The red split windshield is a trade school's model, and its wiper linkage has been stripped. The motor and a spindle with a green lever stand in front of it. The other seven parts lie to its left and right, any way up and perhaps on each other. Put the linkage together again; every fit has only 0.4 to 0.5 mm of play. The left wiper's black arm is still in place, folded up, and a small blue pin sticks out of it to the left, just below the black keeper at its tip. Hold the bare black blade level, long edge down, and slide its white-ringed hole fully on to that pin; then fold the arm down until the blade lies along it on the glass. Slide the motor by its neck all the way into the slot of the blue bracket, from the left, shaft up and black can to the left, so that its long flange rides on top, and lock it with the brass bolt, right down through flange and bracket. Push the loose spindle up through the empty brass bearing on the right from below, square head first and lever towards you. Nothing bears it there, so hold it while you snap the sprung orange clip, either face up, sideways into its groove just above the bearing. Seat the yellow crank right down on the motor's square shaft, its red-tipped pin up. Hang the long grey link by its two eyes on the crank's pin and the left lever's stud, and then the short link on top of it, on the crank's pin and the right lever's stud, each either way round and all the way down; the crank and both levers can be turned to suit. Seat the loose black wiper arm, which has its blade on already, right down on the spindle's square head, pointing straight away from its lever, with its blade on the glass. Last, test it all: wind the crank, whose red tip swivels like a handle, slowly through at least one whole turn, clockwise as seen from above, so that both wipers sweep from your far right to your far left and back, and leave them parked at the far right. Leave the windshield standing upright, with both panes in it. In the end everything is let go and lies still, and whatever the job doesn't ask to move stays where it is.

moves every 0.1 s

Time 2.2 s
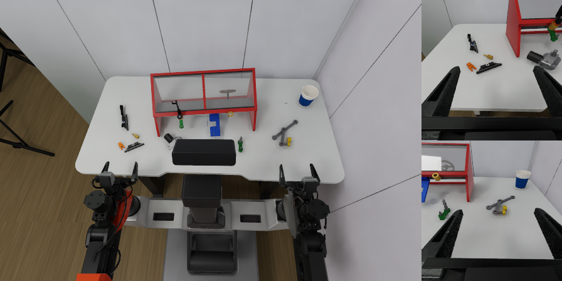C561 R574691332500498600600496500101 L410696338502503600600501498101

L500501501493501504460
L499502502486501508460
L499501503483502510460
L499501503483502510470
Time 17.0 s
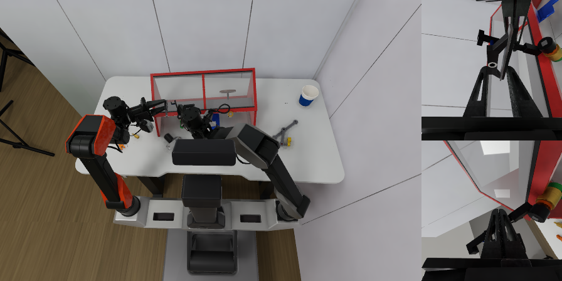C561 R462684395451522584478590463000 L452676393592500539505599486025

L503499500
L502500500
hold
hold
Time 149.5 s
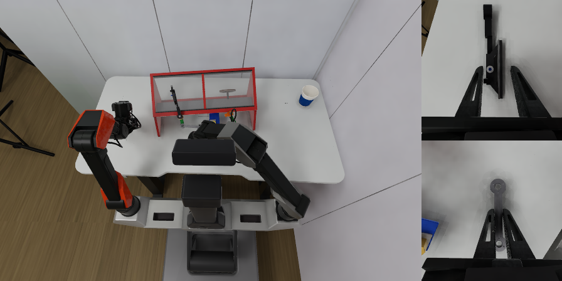C561 R519720362554578531549501413011 L393720402462563568593529524037

R502511498
R502508498
R501508498
R501509498
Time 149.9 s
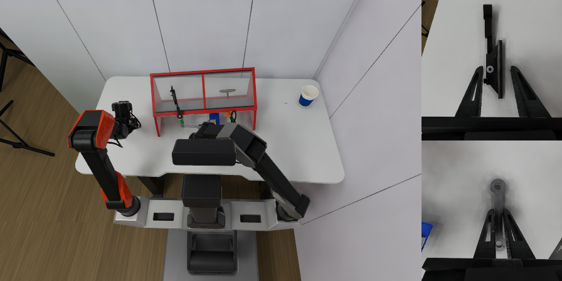C561 R519723362554578531549501413011 L393720402462563568593529524037

R501508498
R502505498
R501502498
R501502499
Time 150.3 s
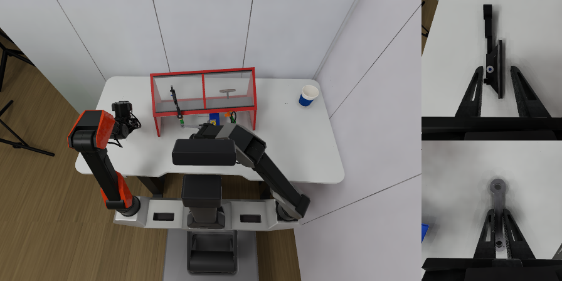C561 R520725362554578531549500413011 L393720402462563568593529524037

R501502499
R501502499
R501502499
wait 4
R500500500500500500514
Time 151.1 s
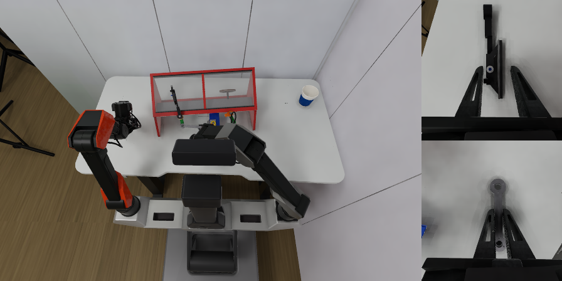C561 R520725362555578530549500413011 L393720402462563568593529524037

R500500500500500500513
R500500500500500500511
hold
hold
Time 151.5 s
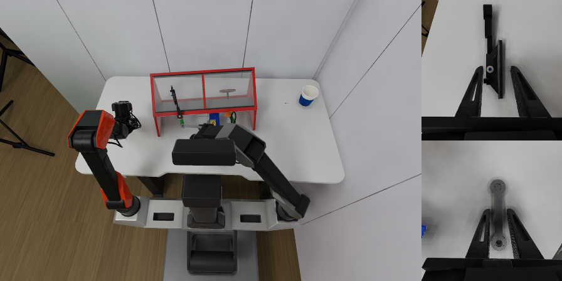C561 R520725362555578530549500413023 L393720402462563568593529524037

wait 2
R494489496498500503500
R487478492496501506500
R490480496494501511500
R497489501493501514500
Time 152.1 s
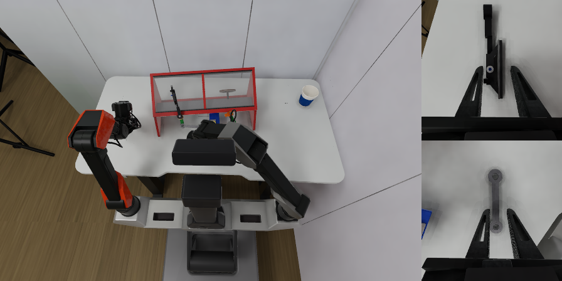C561 R516721359549584525549498413023 L393720402462563568593529524037

R504495503492502515500
R506496504492502514500
R504494504494500515500
R503493504495499516500
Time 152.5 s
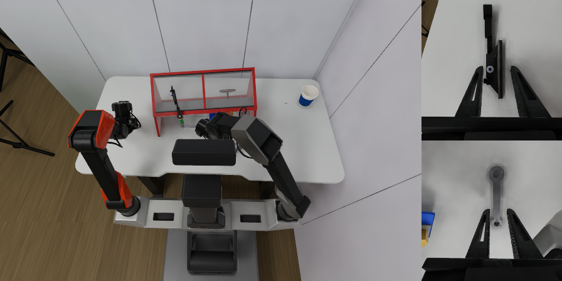C561 R516720360527595514550499413023 L393720402462563568593529524037

R504494503498500509500
R504497503
hold
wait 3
R502506501
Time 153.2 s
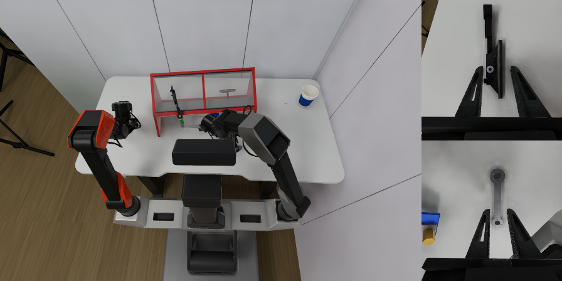C561 R517719361522597513549501413023 L393720402462563568593529524037

R503510502
R504512501
R503510501
R503507501
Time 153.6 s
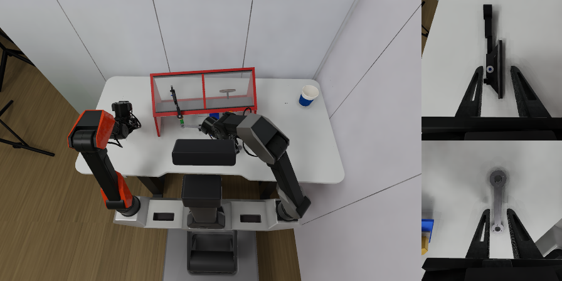C561 R518723361522597513549501413023 L393720402462563568593529524037

R503506501
R503507502
R503508502
R503507501
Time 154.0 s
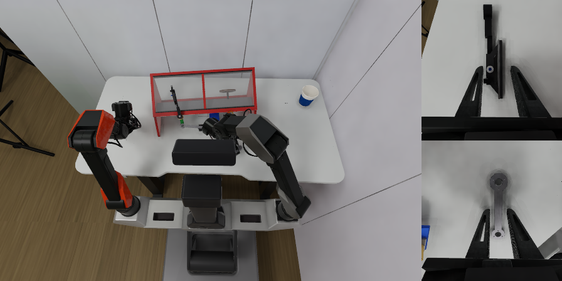C561 R518725361522597513549501413023 L393720402462563568593529524037

R502503501
hold
hold
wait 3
R501501500500500501477
